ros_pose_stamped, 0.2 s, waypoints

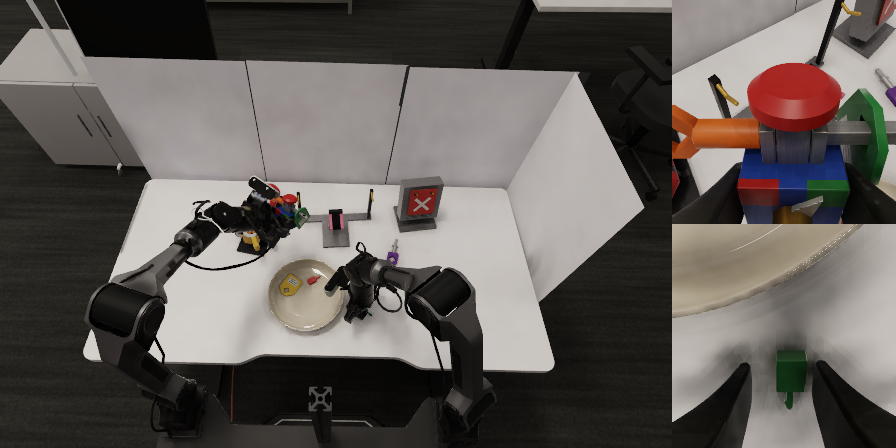R 249 -100 18, -6 -8 -99, 85 -52 -1, 33. L 403 112 212, 52 -52 -68, -63 -77 10, 48. Camera -153 -35 1028, 55 2 -83, 5 -100 1
right_pose: {position: {x: 0.2485, y: -0.1000, z: 0.0177}, orientation: {x: 0.870, y: 0.490, z: -0.046, w: 0.022}}
right_gripper: {position: 0.0331}
left_pose: {position: {x: 0.4034, y: 0.1121, z: 0.2119}, orientation: {x: 0.869, y: -0.291, z: 0.358, w: 0.179}}
left_gripper: {position: 0.0480}

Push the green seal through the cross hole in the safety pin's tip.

right_pose: {position: {x: 0.2516, y: -0.1001, z: 0.0086}, orientation: {x: 0.874, y: 0.484, z: -0.040, w: 0.021}}
right_gripper: {position: 0.0325}
left_pose: {position: {x: 0.4034, y: 0.1120, z: 0.2120}, orientation: {x: 0.869, y: -0.291, z: 0.358, w: 0.179}}
left_gripper: {position: 0.0372}
